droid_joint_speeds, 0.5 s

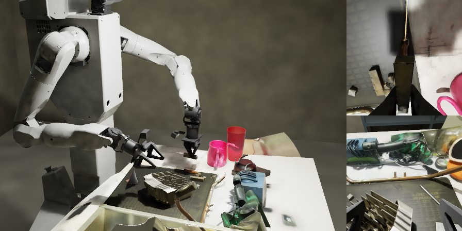R joints 30 -4 -2 126 -5 -27 -1, 447 -247 199, 93 0 -36, 0 -100 1, 89. L joints 59 37 -90 -96 -38 -32 71, 501 58 102, -1 -1 -100, 12 99 -1, 16. Camera 997 -1600 931, -31 88 -34, 94 34 0

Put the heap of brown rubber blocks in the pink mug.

[0.00, 0.00, 0.00, 0.00, 0.00, 0.00, 0.00, 0.01, -0.08, 0.26, 0.41, 0.08, 0.42, 1.17, 0.26, 1.00]
